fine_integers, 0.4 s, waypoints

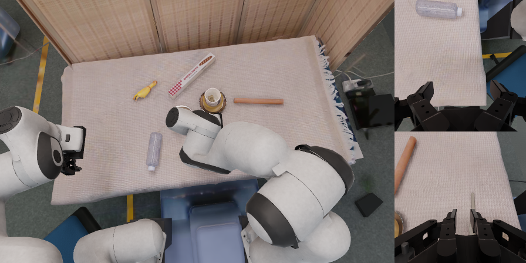R 394 -96 127, 4 -57 -82, -100 -4 -2, 22. L 280 409 332, 0 -1 -100, -100 -1 0, 85. Camera 75 6 1138, 32 1 -95, -3 -100 -2
39374,-9567,12722,19151,-18493,6247,2186,28040,40901,33228,22219,-22082,186,8491

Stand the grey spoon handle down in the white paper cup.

35566,-8398,5521,17836,-16959,7621,3412,28055,40902,33230,22227,-22084,194,8494
